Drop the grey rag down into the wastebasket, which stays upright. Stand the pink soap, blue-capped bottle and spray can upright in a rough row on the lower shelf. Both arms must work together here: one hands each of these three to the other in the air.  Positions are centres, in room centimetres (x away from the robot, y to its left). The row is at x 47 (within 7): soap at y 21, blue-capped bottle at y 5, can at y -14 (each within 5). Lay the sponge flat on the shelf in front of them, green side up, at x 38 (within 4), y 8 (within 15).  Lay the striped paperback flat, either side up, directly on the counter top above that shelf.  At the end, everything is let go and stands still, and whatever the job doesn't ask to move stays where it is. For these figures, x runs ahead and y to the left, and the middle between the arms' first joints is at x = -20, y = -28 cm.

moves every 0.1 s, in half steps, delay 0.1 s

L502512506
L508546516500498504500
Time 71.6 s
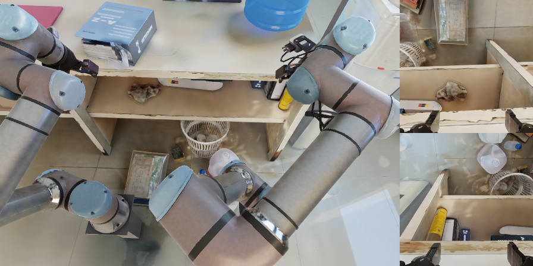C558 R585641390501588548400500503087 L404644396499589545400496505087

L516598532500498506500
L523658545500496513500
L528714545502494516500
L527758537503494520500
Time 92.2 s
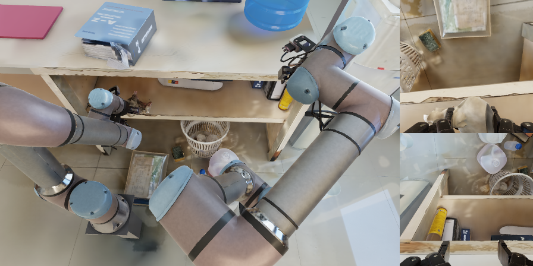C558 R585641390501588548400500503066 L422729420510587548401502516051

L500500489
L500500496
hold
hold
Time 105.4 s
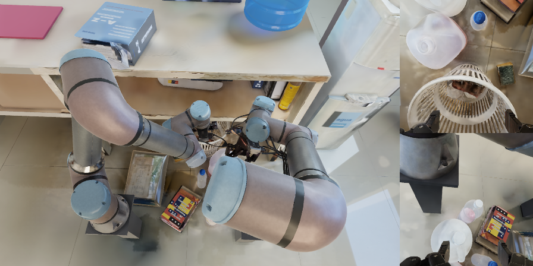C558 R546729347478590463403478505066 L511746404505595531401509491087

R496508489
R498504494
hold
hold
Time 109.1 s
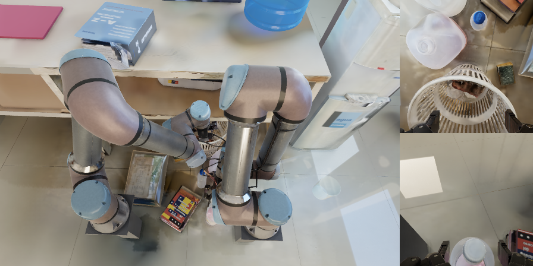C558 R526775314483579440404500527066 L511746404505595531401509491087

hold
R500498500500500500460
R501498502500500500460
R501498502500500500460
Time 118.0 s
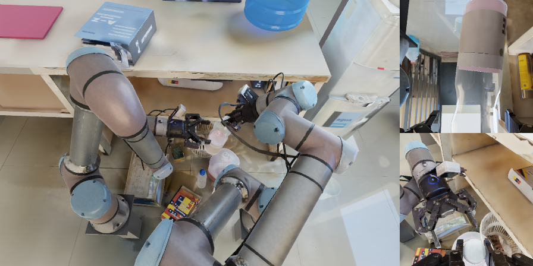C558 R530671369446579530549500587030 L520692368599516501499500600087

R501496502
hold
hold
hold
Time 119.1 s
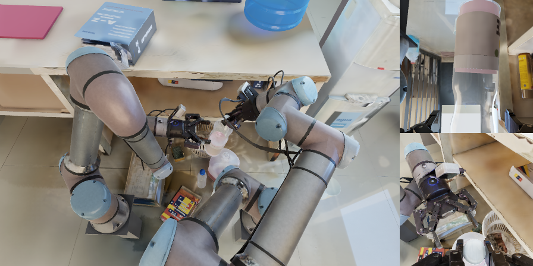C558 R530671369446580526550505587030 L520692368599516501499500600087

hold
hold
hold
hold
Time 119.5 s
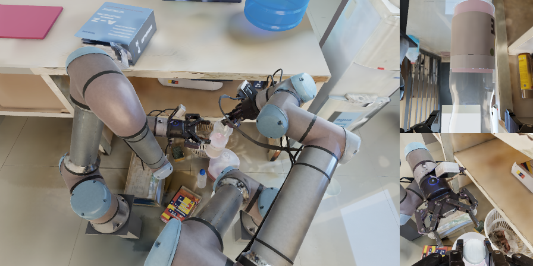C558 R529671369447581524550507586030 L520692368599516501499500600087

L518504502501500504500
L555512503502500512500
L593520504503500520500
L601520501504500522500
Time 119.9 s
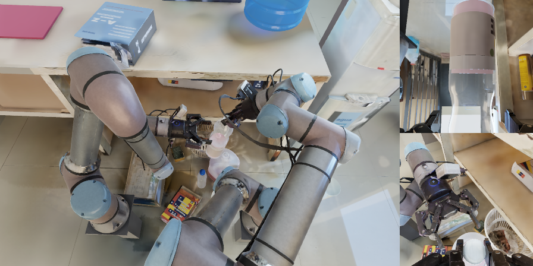C558 R530671369447581524550507586030 L522693368598518501499500600087

L581514500503500518500
L553508499502500512500
L529504498503500507500
L515500499
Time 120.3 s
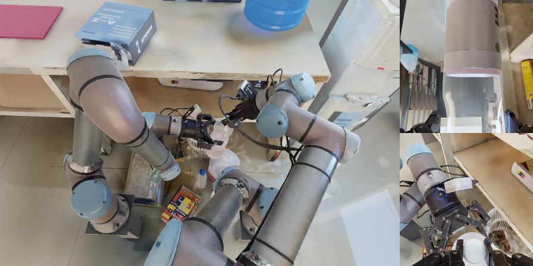C558 R530671369447581524550507586030 L532695369597526501499499600087

L506500500
hold
hold
hold
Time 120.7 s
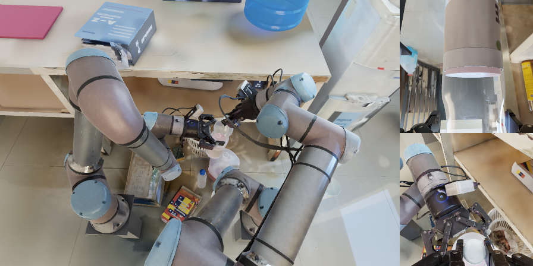C558 R530671369447581524550507587030 L534695368596527501499498600087

L500498500499500498460
L498498501499500498460
L498498501499500498460
hold
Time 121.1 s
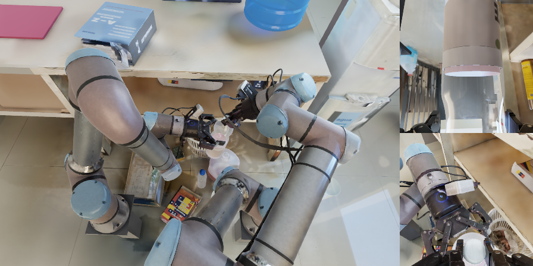C558 R530671369447581524550507587030 L534695368596526501499498600084

L498502501498500501460
L500504500498500501460
L500504500499500503460
L500504500501500502460
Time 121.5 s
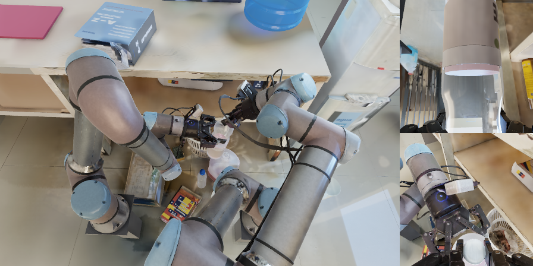C558 R530671369447581524550507586030 L534695368597526501500498600068

L500504500501500502460
L500502500
R502498499500500500537
R502498499500500500537
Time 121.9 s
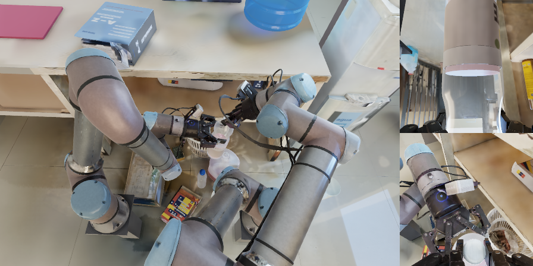C558 R530671369447581524550507586030 L534695368597526501500498600068

R502498499500500500537
R502496499500500500537
R507486497500500500532
R511478496499500498518
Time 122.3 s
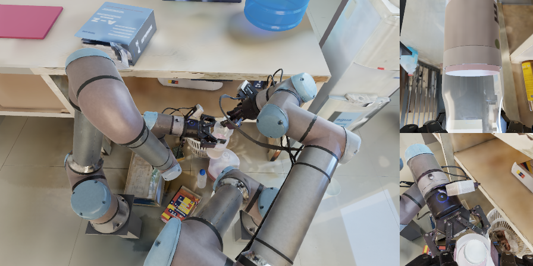C558 R530671369447581524550507586055 L534695369596527501499498600068

R517470494
R518464491
R520462490
R522460490
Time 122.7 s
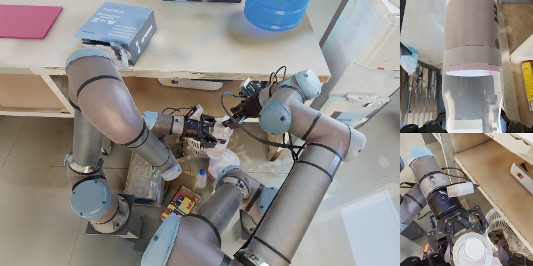C558 R531668368447581524550507586066 L534695369596527501499498600068

R522458490
R522460492
R517470494
R511482496
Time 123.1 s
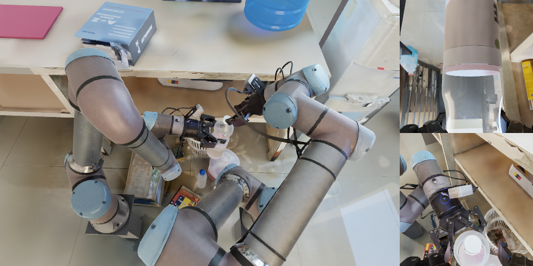C558 R534662367447581524550507586066 L534695368596527501500498600068

R506490498
R504498499
hold
hold
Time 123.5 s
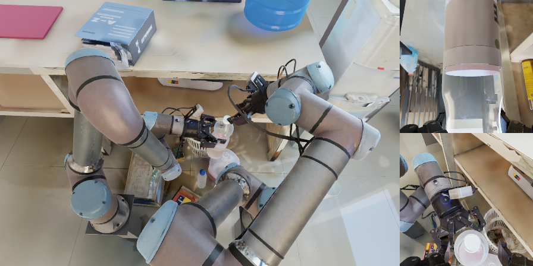C558 R535660367447581524550507586066 L534695368596527501500498600068

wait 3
L485504535500490500490
L445510621502462499490
L374516733503424497490
L381514718503428497490
L305516782507400495490
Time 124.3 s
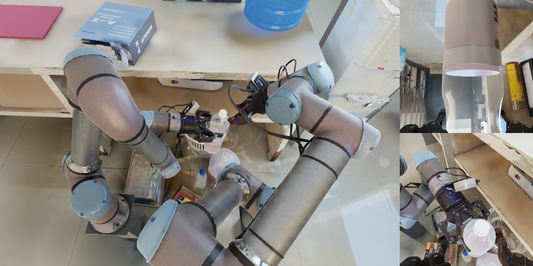C558 R535660367447582524550507586066 L528696381595526514486497599068

L339512714505422496490
L272512746507404495490
L318510681505428496490
L277508686506418493490
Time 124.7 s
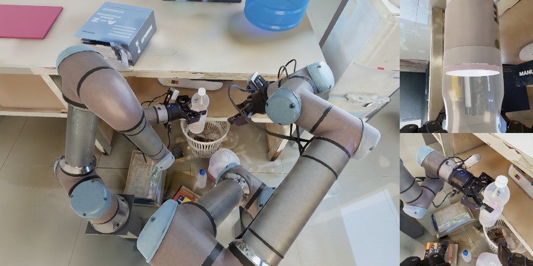C558 R535661367447582524550507586066 L507697410584524548452496587068

L330506632505440496490
L341504611505446496490
L390502571503464497490
L429502544501478497490
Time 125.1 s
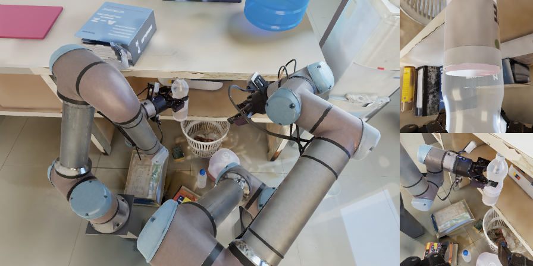C558 R535661367447582524550507586066 L487698427570522568431495572068

L460500524500488500490
L481500511500494500490
L491500505
L495500504
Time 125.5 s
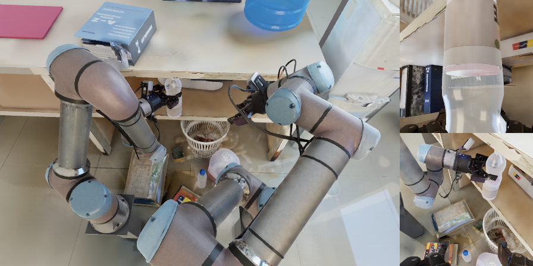C558 R535661367447582524550507586066 L479699432563521575425495565068

hold
hold
hold
hold
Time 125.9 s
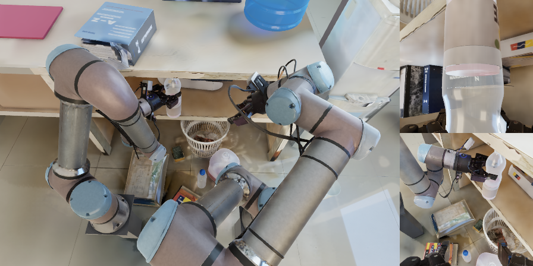C558 R535661367447582524550507586066 L478699433563521575424495565068

L485500516500494500490
L435502565499474498490
L358504628501446497490
L261504688500414496490
L285506662501424497490
L333504618499442498490
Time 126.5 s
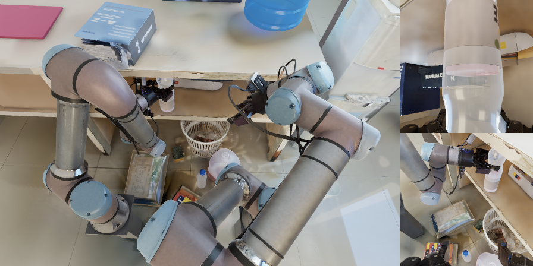C558 R535661367447582524550507586066 L464698446548520586413496549068

L274502625501428497490
L194498634503406497490
L228498612503418497490
L288500579503438497490
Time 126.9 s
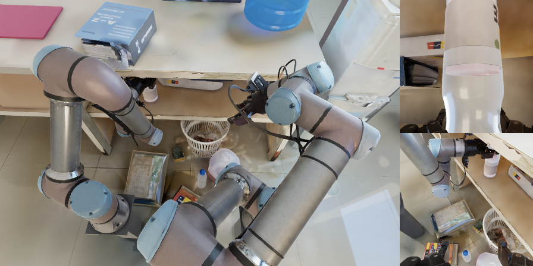C558 R535660367447582524550507586066 L437698463519519596402497520068

L249498566503428497490
L208494552505418496490
L250496540503430497490
L242494524505430496490
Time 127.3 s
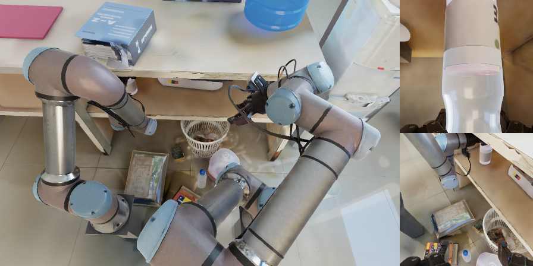C558 R535660367447582524550507586066 L405698472489517598401498489068

L292494509504444499490
L351496502504460499490
L406500499502474499490
L451502499500486500490
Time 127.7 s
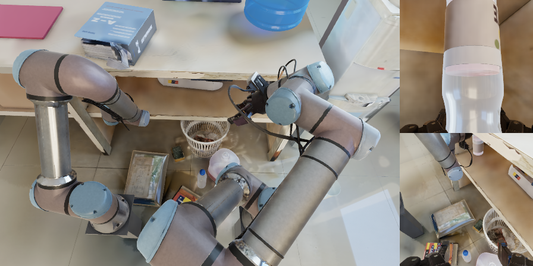C558 R535660367447582524550507586066 L379696474465516592406500465068

L477504500500494500490
L489504500
L496504500
hold
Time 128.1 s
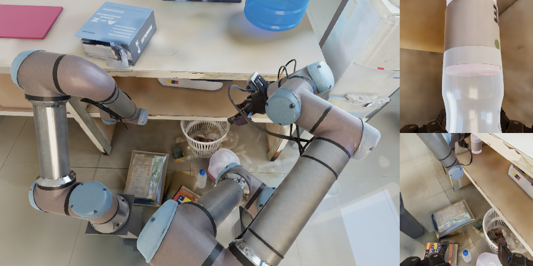C558 R535660367447582524550507586066 L375696474461515591408500461068

hold
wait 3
L503510501
L503528501
L500538500
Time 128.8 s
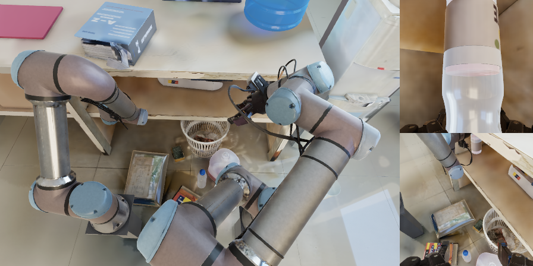C558 R535660367447582524550507586066 L375697474461516591408500461068

L500532500
L500524500
L500512500
L501506502
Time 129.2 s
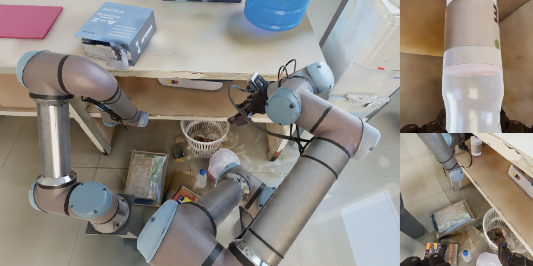C558 R535660367447582524550507586066 L375701474461516591408500461068

hold
hold
L500502500500498500519
L502502499500500500519
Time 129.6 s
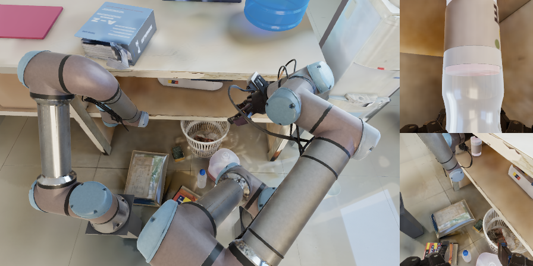C558 R535660367447582524550507586066 L375701474461515591408500461068

L501502497500500500519
L501502497500500500519
L502502499498500501519
L500500500500500500508
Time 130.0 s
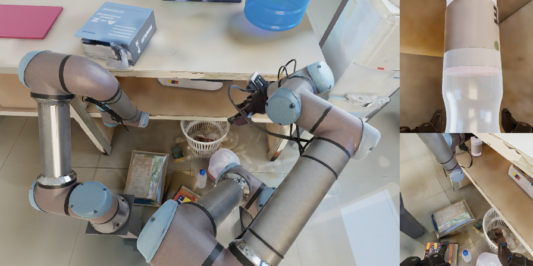C558 R535660367447582524550507586066 L375702474461515591408500461083

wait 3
L511496479
L534490432
L552482382
L554478371
